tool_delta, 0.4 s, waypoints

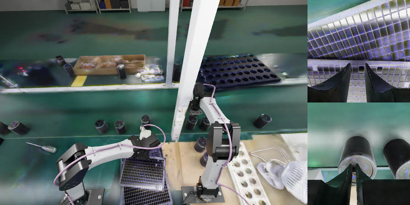R 244 745 486, 0 93 37, 100 -1 0, 5. L -71 820 253, 2 93 36, 99 2 -11, 21. Camera 852, -1 78 62, 100 1 0

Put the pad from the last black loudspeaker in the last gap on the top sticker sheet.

R417511406509535547497 L586401455504503478501
